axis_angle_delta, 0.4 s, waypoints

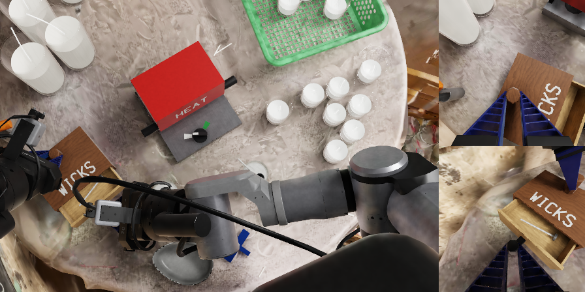R 333 201 44, 35 69 -64, 89 -45 0, 16. L 478 248 70, 36 -41 -84, -75 -66 0, 22. Camera 184 30 1044, 18 -8 -98, -41 -91 0

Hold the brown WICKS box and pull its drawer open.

right position: -3.4 -0.9 0.0; rotation: 0.32 -0.25 0.91 1.2; gripper: 0.0
left position: 0.0 0.0 0.0; rotation: -0.97 -0.18 -0.18 0.5; gripper: 0.0
